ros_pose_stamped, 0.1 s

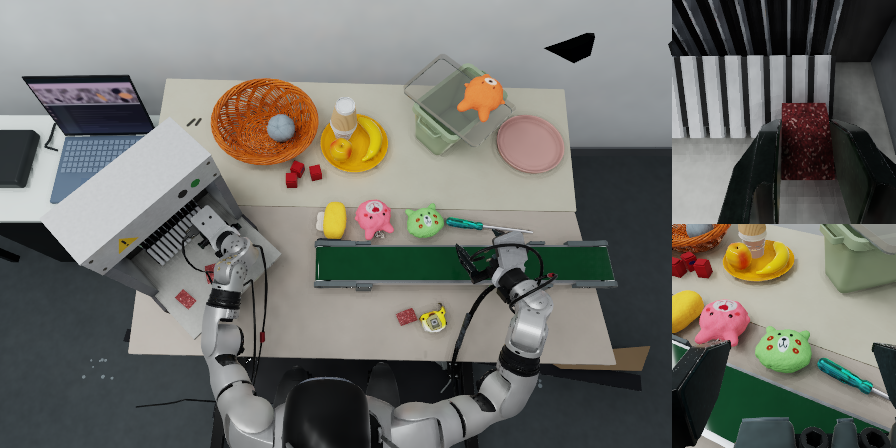R 351 -292 226, 84 34 -43, 38 -93 -1, 82. L 428 301 112, 58 63 -52, 74 -68 -1, 25. Camera 79 -5 1034, 36 0 -93, 0 -100 0
right_pose: {position: {x: 0.3509, y: -0.2925, z: 0.2256}, orientation: {x: -0.830, y: -0.161, z: -0.524, w: 0.105}}
right_gripper: {position: 0.0818}
left_pose: {position: {x: 0.4277, y: 0.3006, z: 0.1122}, orientation: {x: -0.799, y: -0.347, z: -0.448, w: 0.203}}
left_gripper: {position: 0.0254}

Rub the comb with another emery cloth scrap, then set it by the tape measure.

right_pose: {position: {x: 0.3508, y: -0.2925, z: 0.2255}, orientation: {x: -0.830, y: -0.160, z: -0.523, w: 0.106}}
left_pose: {position: {x: 0.4246, y: 0.3028, z: 0.1153}, orientation: {x: -0.799, y: -0.339, z: -0.454, w: 0.202}}
left_gripper: {position: 0.0000}
